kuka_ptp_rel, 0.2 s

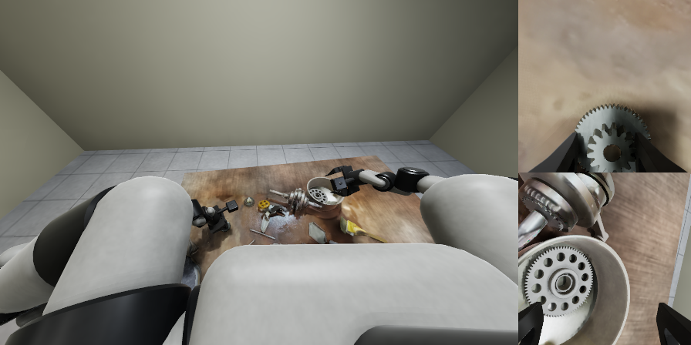R joints -5 84 -21 -118 -13 -15 -31, 477 -249 182, 41 48 -77, 78 25 58, 69. L joints -4 67 -39 -118 10 39 -28, 375 218 20, 16 -28 -95, -88 -47 -1, 35. Torso joints 680. Base. Camera 62 60 679, 70 0 -72, -1 -100 0

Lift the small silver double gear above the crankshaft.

R: PTP_REL {A1 -1.56, A2 -0.34, A3 -1.30, A4 -0.53, A5 7.77, A6 0.85, A7 -5.76}
R: GRIP(70.3)
L: PTP_REL {A1 0.08, A2 -0.09, A3 -0.21, A4 -0.05, A5 -0.05, A6 0.27, A7 -0.05}
L: GRIP(9.5)
